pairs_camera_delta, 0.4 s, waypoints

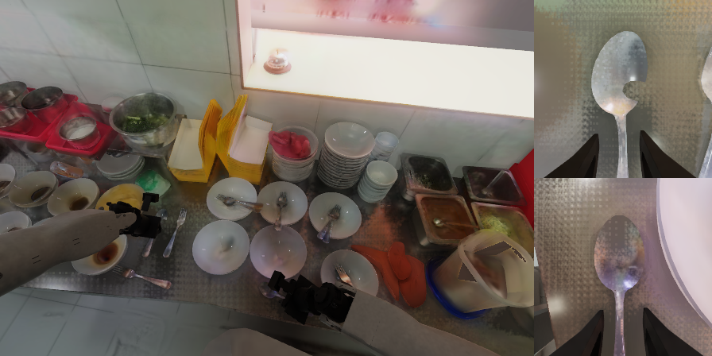R 51 345 764, -48 31 82, 45 -72 53, 31. L -379 174 889, 4 34 94, 99 14 -9, 31. Base. Head 21 53. Camera 833, 1 -60 -80

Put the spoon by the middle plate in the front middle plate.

R: position x=-1 y=+1 z=-1 rotation rx=-0.2 ry=-0.2 rz=+0.0 grip=+1 | L: position x=+0 y=-1 z=+1 rotation rx=+0.1 ry=+0.0 rz=+0.2 grip=+1
